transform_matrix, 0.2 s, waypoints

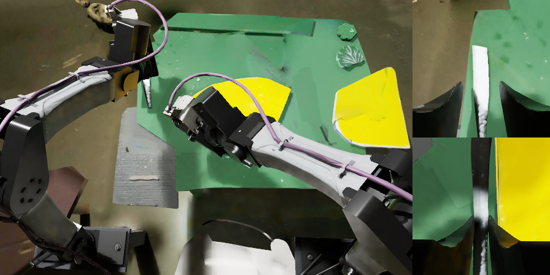R 265 14 29, 25 46 -85, 90 -44 3, 16. L 460 208 53, 69 17 -70, 23 -97 -1, 44. Camera 66 -12 739, 28 5 -96, 4 -100 -4
right matrix: 0.359 0.900 0.248 0.265 0.774 -0.435 0.460 0.014 0.522 0.026 -0.853 0.029; gripper: 0.016
left matrix: 0.685 0.231 0.691 0.460 0.157 -0.973 0.170 0.208 0.711 -0.008 -0.703 0.053; gripper: 0.044

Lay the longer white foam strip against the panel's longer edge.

right matrix: 0.314 0.915 0.254 0.262 0.760 -0.403 0.510 0.022 0.569 0.033 -0.822 0.049; gripper: 0.010
left matrix: 0.688 0.228 0.689 0.459 0.153 -0.974 0.169 0.209 0.709 -0.011 -0.705 0.052
